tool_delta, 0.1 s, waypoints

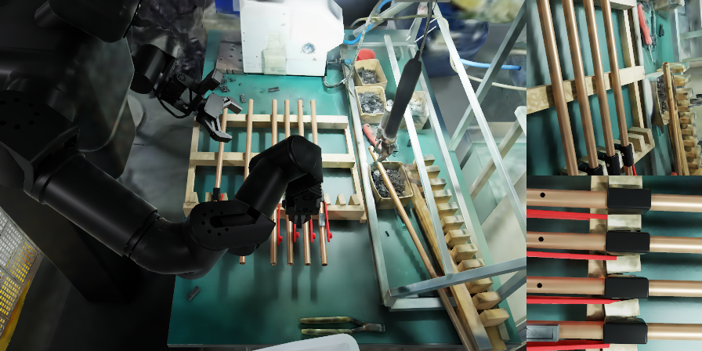R 90 928 560, 0 99 14, 100 0 -1, 13. L -71 893 838, 81 56 -17, -22 1 -98, 107. Camera 1039, 0 80 60, 100 0 0

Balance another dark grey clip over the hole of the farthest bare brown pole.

R507508502499501503495
